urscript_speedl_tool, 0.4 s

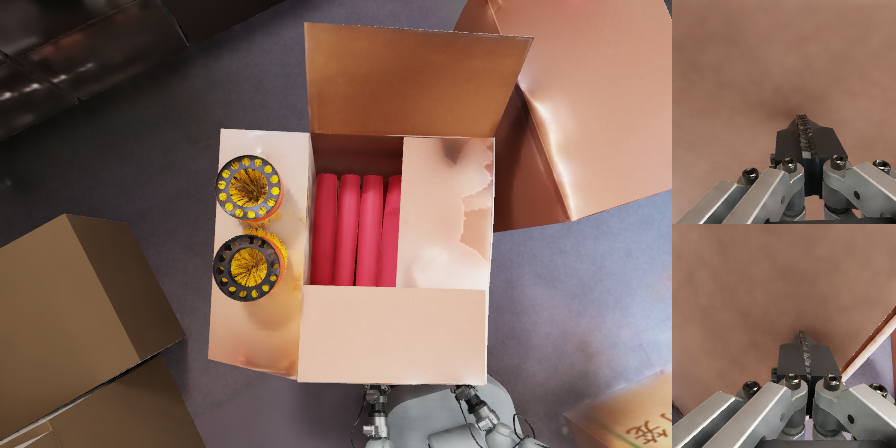R 393 1368 -373, -47 37 80, 74 -33 58, 0. L 145 1370 -375, 2 39 92, 90 -40 15, 0. Camera 1794, 0 100 8, 100 0 0

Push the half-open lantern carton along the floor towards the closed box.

speedl(in_tool([0.001, 0.000, 0.004, 0.03, 0.01, 0.02]), a=5) # right
rq_move(255) # right
speedl(in_tool([0.016, -0.023, 0.017, -0.02, 0.01, 0.02]), a=5) # left
rq_move(255) # left
